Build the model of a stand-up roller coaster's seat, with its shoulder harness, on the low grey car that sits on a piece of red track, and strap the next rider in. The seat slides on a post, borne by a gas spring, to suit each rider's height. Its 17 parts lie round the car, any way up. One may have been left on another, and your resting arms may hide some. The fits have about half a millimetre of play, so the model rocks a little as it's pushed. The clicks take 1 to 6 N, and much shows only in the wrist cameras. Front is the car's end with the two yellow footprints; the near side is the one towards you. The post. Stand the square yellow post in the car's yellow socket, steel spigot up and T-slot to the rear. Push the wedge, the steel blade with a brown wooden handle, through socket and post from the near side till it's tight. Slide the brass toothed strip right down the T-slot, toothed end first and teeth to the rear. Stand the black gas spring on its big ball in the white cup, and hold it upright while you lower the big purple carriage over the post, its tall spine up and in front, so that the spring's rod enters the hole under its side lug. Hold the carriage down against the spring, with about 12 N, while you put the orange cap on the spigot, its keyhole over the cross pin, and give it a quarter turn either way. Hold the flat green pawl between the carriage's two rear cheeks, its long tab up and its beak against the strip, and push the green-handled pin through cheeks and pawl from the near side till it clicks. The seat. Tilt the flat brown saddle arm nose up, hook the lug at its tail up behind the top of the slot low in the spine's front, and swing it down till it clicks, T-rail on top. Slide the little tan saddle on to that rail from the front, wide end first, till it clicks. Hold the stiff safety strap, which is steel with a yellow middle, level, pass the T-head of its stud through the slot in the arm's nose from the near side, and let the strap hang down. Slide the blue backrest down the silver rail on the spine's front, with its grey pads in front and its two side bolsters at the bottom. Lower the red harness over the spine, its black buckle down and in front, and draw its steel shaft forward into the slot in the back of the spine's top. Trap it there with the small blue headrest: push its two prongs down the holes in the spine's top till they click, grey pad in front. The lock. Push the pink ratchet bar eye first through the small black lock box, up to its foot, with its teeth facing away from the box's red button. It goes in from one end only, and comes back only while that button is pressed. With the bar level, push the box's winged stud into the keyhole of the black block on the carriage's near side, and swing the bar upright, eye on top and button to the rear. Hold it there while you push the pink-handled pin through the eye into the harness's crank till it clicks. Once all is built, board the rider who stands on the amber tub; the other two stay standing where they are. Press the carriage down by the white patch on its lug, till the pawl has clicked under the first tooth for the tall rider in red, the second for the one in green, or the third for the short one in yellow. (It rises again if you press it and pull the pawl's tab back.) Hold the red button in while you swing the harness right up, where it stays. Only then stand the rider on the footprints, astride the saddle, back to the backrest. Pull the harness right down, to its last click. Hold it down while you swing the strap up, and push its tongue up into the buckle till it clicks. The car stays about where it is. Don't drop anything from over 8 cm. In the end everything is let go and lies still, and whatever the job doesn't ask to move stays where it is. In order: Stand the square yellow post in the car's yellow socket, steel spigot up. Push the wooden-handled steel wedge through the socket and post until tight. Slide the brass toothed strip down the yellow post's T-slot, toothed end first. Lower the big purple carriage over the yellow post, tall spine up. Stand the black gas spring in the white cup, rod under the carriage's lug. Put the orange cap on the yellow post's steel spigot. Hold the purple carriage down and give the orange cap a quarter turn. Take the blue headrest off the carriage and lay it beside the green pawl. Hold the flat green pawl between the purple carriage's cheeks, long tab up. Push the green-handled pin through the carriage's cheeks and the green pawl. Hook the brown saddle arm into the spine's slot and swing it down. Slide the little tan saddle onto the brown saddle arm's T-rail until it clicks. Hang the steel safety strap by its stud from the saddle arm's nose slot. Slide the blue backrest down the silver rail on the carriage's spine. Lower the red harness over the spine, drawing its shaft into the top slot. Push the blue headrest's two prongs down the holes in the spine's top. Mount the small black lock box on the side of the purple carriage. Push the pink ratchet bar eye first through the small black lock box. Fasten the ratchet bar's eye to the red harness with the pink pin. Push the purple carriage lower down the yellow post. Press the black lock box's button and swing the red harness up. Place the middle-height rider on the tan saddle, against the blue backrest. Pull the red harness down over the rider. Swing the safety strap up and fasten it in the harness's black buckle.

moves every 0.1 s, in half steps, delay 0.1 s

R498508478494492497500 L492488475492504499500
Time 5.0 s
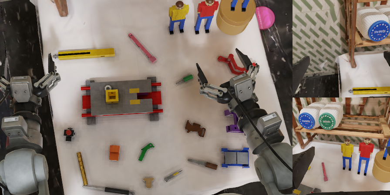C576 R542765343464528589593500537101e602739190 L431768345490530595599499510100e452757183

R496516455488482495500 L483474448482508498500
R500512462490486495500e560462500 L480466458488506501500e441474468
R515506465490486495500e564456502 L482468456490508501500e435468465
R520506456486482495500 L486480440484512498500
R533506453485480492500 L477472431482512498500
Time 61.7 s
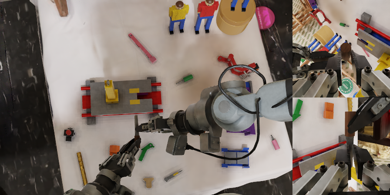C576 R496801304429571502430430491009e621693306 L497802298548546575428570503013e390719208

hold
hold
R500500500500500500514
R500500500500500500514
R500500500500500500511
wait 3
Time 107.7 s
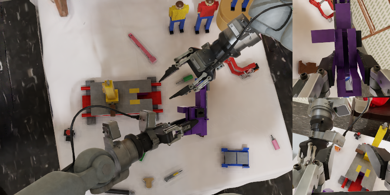C576 R513779323424546454447497585048e624703301 L530811312583536543551419470029e408740228

R497502490484504498500 L454486493510502499490
R496498483478504498500 L444476492516502500490
R496500480476504498500 L424480495520500502490
R497502488484504498500 L450486497512500501490
R501504486484504496500 L454484495512502501490
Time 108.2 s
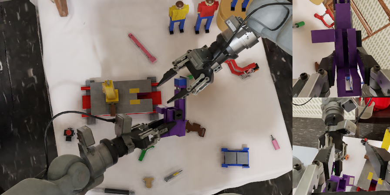C576 R511778320423540450450510586048e622705301 L517807311583530546550423460029e400733223

R498500482478504498500 L445476491516502500490
R496498478476504498500 L426476495518500502490
R499504486484502498500 L450488497512500501490
R501502486484502498500 L454486493512502501490
R498500482478504498500e495500506 L444478492516502502490
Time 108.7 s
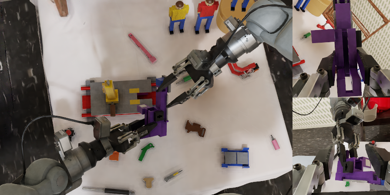C576 R511776317422532447452524585048e621706301 L506800309585523547547428449029e395727219

R498500478476506498500e496500504 L424476493518500502490
R502504484484502496500 L450486497512500501490
R501502490488502499500 L452486495510500501490
R499500490486502499500 L443474490514500501490
R500502484484502498500 L427472491518500504490
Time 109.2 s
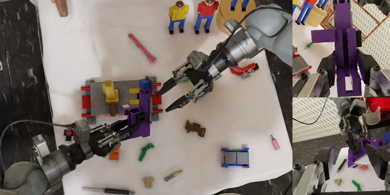C576 R511776314420525445455536582048e621707302 L492793307586516549547436440029e391721215

R499502488488502499500 L452484493512500501490
R501506492 L467474493514500501490
R500504496 L467454487520502500490
R500502498e497490506 L463448486520502502490
R500502496e497488508 L509466493518502502490
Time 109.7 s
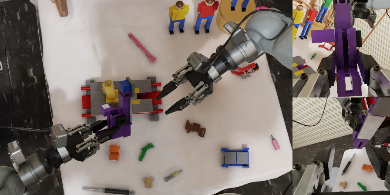C576 R511776312420522444456541580048e620707302 L482783305586509550546446430029e388716211

L547480495518502500490
L561486494514502497490
L547492495510502499490
L534498497508502499490
L528502499508500499490e515526495
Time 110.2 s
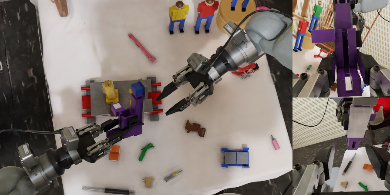C576 R511776312420523444456541580048e620707302 L492779304587503549544455423029e389718211

L522506498e513524491
L514506501504498500490
L512504501
Re497488508 L514502501504500500490
Re497488510 L512504499504500500490
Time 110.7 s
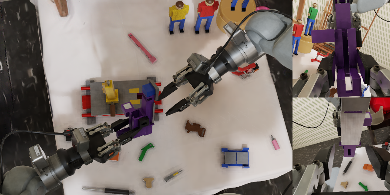C576 R510776312420522445456541580048e620706303 L497779304588501548544458421029e392722211

L514504499504500500490
L508506501
L502506500e507510491
L498506500e505508488
L496506500
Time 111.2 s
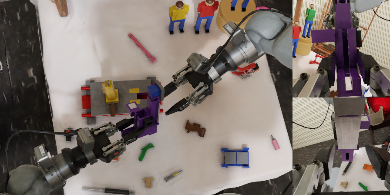C576 R511776312420523444456541580048e619705303 L500779304588500548544459420029e393724211

L496506500
L498506498
L498504498
hold
hold
